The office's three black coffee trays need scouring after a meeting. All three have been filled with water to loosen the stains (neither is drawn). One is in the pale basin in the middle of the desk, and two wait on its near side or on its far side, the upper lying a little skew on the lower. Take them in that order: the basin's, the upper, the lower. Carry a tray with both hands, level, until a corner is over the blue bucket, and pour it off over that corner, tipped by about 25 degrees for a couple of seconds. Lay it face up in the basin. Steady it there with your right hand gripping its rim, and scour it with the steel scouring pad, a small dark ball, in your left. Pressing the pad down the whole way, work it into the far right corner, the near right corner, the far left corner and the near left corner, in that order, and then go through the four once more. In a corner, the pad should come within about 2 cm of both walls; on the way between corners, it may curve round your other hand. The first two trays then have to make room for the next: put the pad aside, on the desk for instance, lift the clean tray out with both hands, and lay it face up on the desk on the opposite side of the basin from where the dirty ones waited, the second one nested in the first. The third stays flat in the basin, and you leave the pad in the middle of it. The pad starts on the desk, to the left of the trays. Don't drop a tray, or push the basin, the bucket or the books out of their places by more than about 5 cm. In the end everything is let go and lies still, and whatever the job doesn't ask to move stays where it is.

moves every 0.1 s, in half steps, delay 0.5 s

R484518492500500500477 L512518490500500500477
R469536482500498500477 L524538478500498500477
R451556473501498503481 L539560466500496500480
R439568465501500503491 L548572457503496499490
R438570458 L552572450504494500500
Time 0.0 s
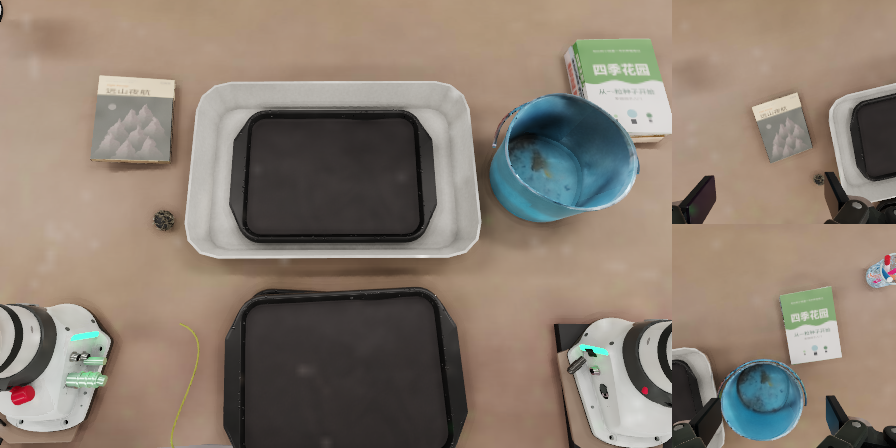C574 R635594383501600498599499488088e638552269 L393597389502600497598497482088e378552275

R439570452503500504500 L544562448504494500500
R438570449504500504500 L536552451506494501500
R438570449504500504500 L529546454506496501500
R452556456504502504500 L520534463506496501500
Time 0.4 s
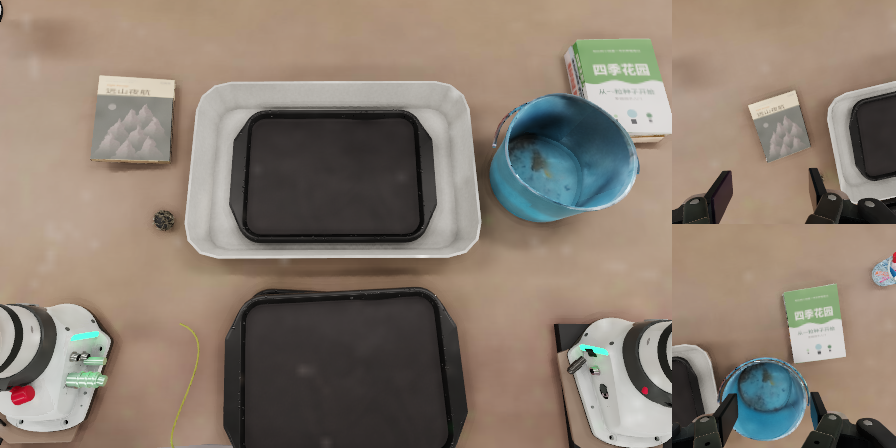C574 R632598383501600497599499490065e637551268 L395601388502600496598497482066e378551275

R452556456504502504500 L523542462506496501500
R450558457504502504500 L528550461507494499500
R444566455504500504500 L537560456506494501500
R452554461505500503500 L534550459504494500500
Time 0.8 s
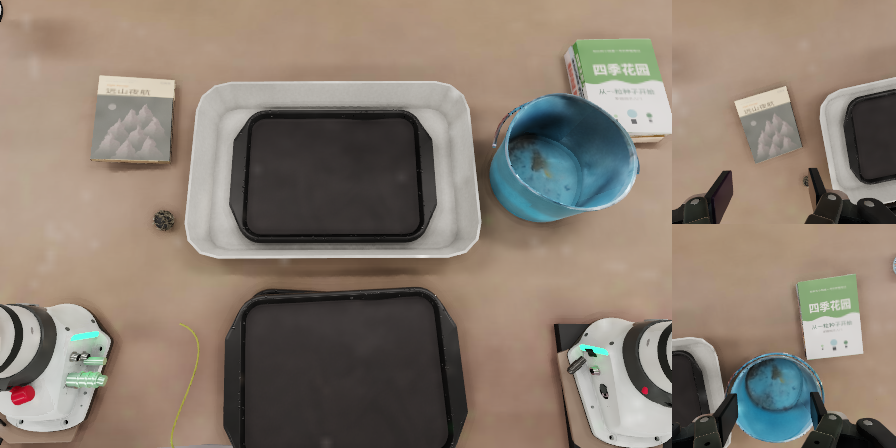C574 R621609378500600496600499492065e636550263 L403612383502600495599497484065e379550269

R451556460505502503500 L537554456504494500500
R449556459506502505500 L538558454507494499500
R443562456506502505500 L545568451507494499500
R455552460504502504500 L537556456507494499500
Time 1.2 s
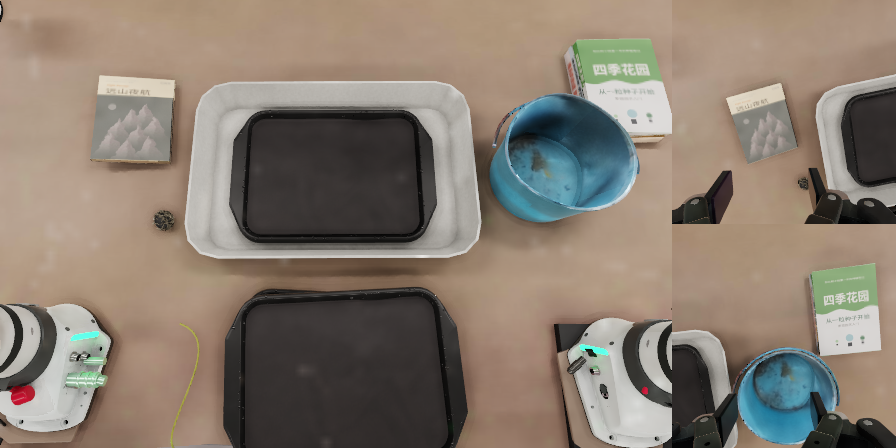C574 R614618374499600496600501493065e635549258 L407618379502600495599498485065e379549265

R455554460 L539558452505494498500
R451556460504502504500 L539558452505494498500
R444562459504500504500 L545566449505492498500
R455550464504500504500 L539554457506494496500
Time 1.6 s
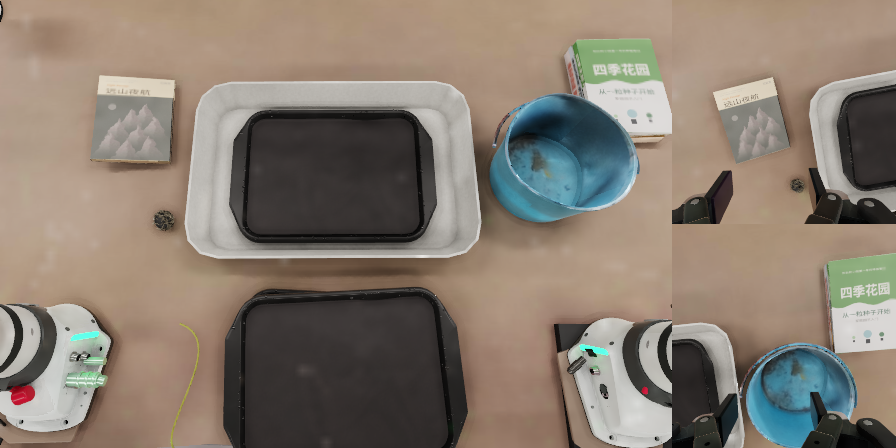C574 R606627370498600497600502494065e635549255 L412627374501600495599498487065e379548262

R453552464 L540556455506494496500
R452554463504502504500 L543558454506492496500
R446560460504502504500 L547564450506492496500
R455550464504502504500 L539552457506494496500
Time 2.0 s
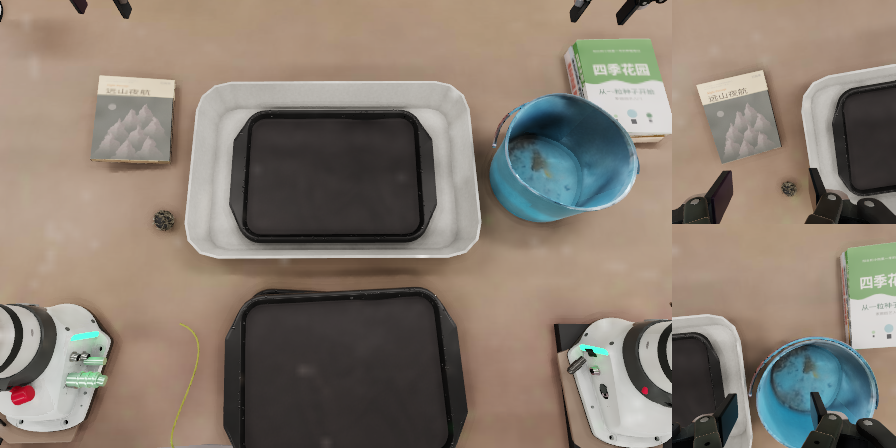C574 R598636365497600497600503495065e634549253 L418636369500600496599499488065e379548259

R455552464 L540554455506494496500
R452554465504502504500 L542556456506492496500
R444562464504502504500 L546564452506492496500
R454552471 L540552460505492498500
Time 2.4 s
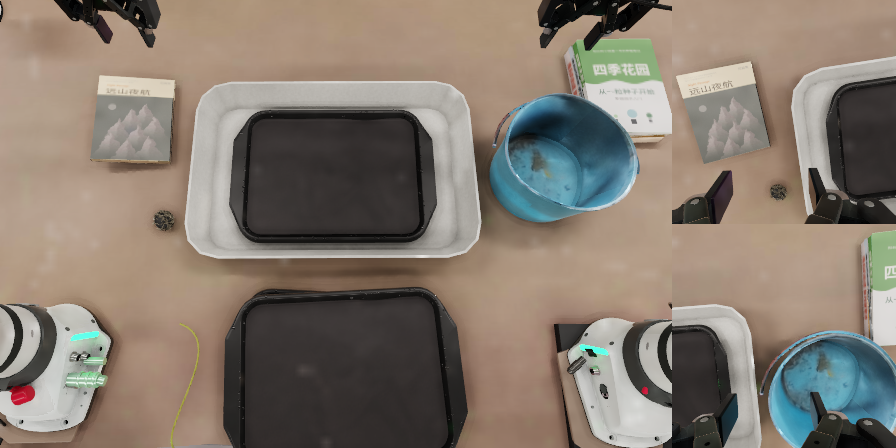C574 R591645361496600497600504497065e633549252 L424646363500600496600499490065e380548258

R452556470 L543556459505494498500
R449560472503502504500 L544560461504492497500
R442566469502500505500 L549570460504492497500
R451556473 L541560467504494497500
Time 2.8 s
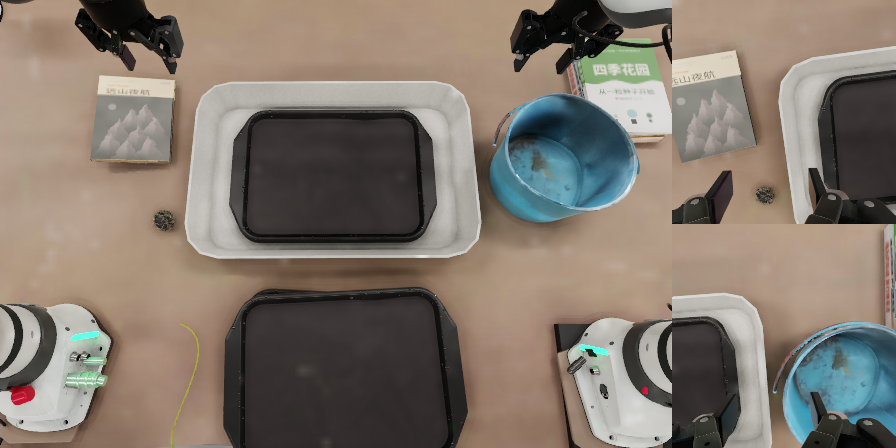C574 R583653356495600497600505498065e632549252 L430655358500600497600500492065e381548258

R451558473 L539554470504494497500
R449560472 L535548475504494497500
R442566469502502505500 L537548476504494496500
R451556473 L530538479504496497500
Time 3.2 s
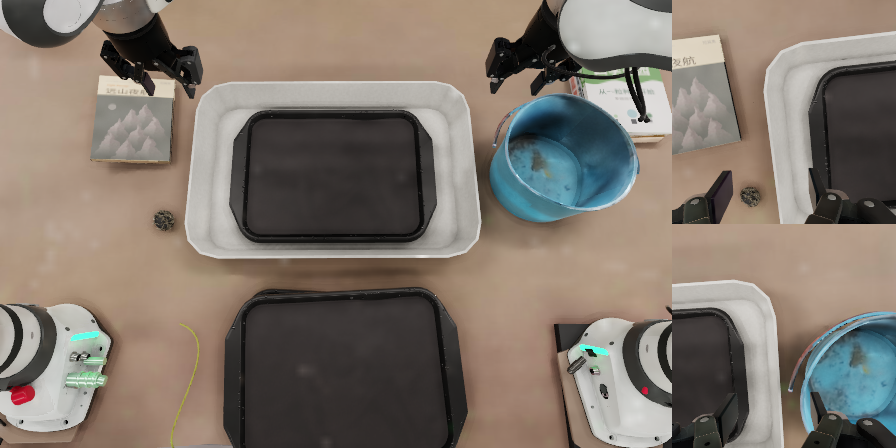C574 R576661352494600498600506499065e631549253 L435663352500600498600500495065e382548258

R451558473 L532546476504496497500
R448560474502502505500 L536552473505494498500
R443568472 L542560469505494498500
R452556474 L535552475505496498500
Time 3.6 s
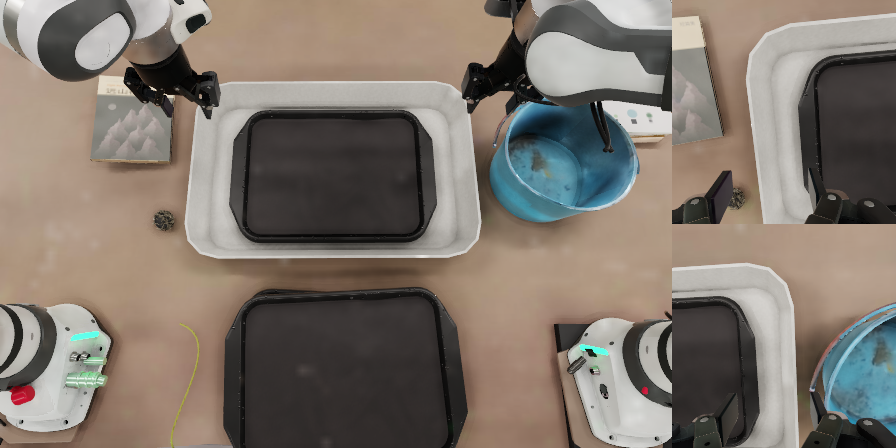C574 R568670348493600498600507500065e629549256 L440671347500600498600500496065e384548260

R458558477501500503500 L531556478
R466556483 L527556482504496500500
R471554486 L524556483504496500500
R475550488 L524552483
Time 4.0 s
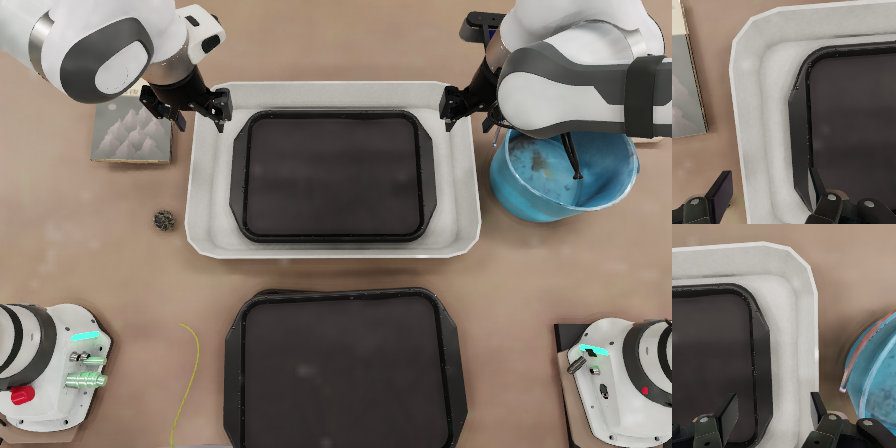C574 R561678344491600498600509501065e626551261 L445678344501600498600499498065e386549262

R480538490 L521542488
R487532496 L517536493
R490526497 L513530497506498501500
R494524499 L510526498507498499500
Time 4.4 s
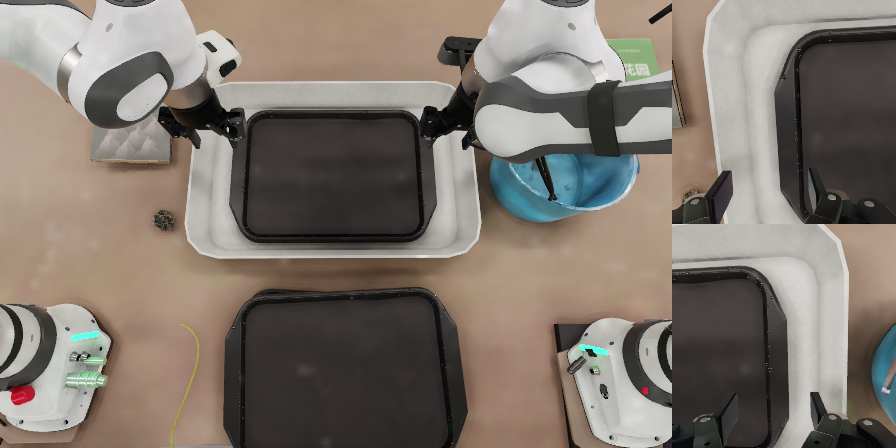C574 R555686340490599497599510502065e624552266 L448685340501600498600499500065e388550265

R494522499 L508524497
R494522499 L508522497
R496522500504500502500 L506522496
R496520500 L508522497
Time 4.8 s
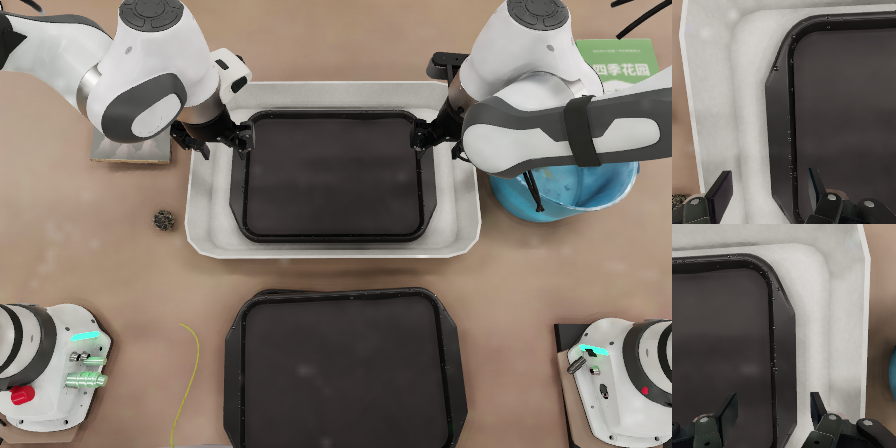C574 R551693338490599497599510502065e621554271 L451692337501600498600499501065e391551270

R498514499 L508516497
R500510500 L505510498
R501504498 L504506500
L504502500
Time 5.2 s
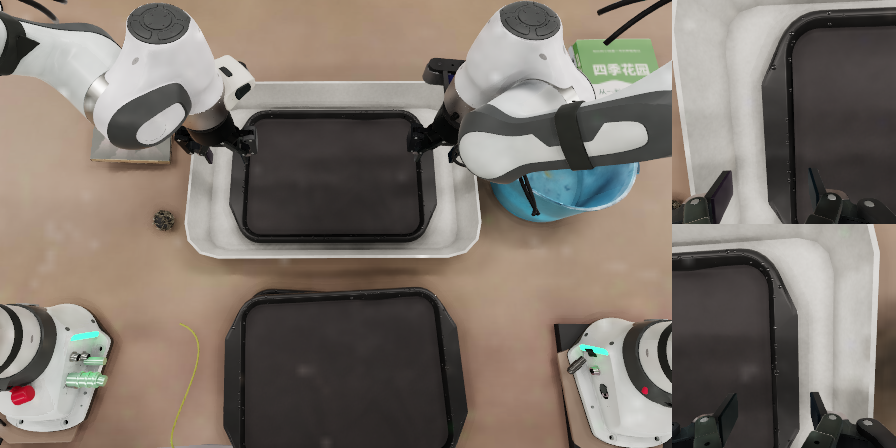C574 R550696338489599497599511502065e620555273 L452695337501600499600499501065e392552272

L504502500
L504502500
hold
hold
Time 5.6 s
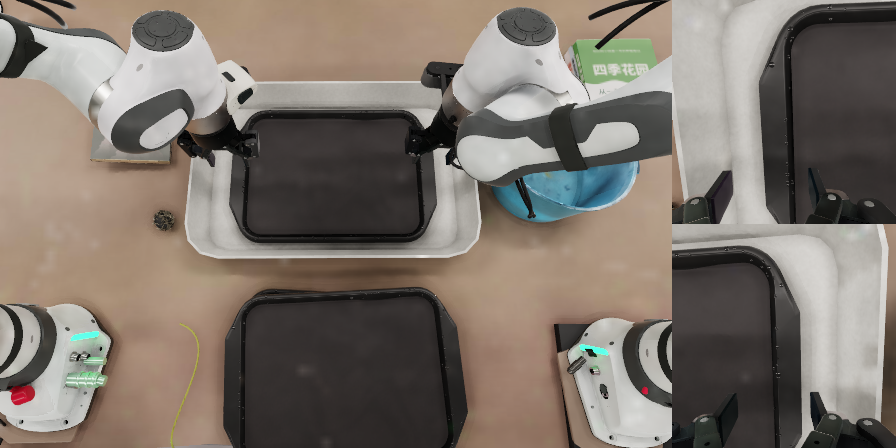C574 R550698338489599497599511502065e620556275 L452697337501600498600499501065e393553274

hold
hold
L496498503
R502496501 L496498503
